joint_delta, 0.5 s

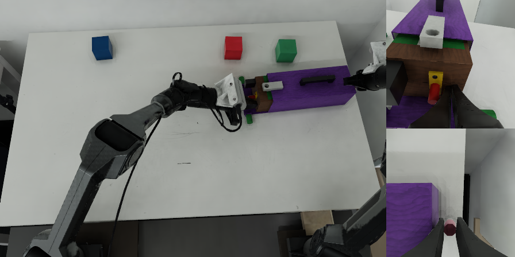R joints -28 117 -82 22 40 -45, 436 -470 66, 41 1 -91, 4 -100 1, 13. L joints -36 148 -106 -94 48 114, 396 -177 29, 4 -92 -39, -99 -8 10, 0. Camera 0 -1 853, 37 -1 -93, -3 -100 0

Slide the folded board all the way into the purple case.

R501502498501506499487 L482511465496493498500
